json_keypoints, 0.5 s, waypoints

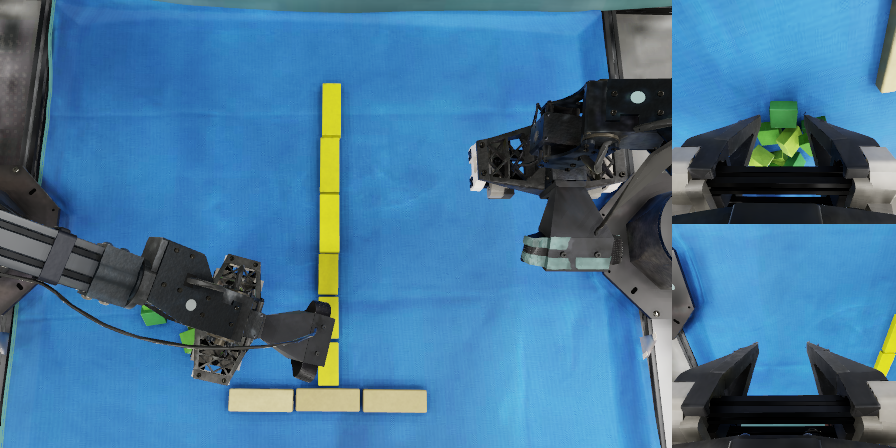R 41 -220 164, 0 -1 -100, 0 100 -1, 47. L -104 140 25, 5 19 -98, -97 23 -1, 43. Camera -158 8 801, 23 -2 -97, 0 -100 2
{"right": {"points": [40.8, -218.6, 284.4, 41.1, -253.5, 164.8, 41.3, -186.4, 164.0]}, "left": {"points": [-109.5, 117.8, 142.4, -134.5, 147.3, 24.5, -72.8, 133.0, 24.8]}}

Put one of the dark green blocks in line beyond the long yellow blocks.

{"right": {"points": [40.6, -218.5, 284.6, 41.0, -253.8, 165.0, 41.2, -185.9, 164.2]}, "left": {"points": [-109.9, 118.4, 133.4, -134.4, 150.0, 15.9, -72.3, 135.6, 16.4]}}
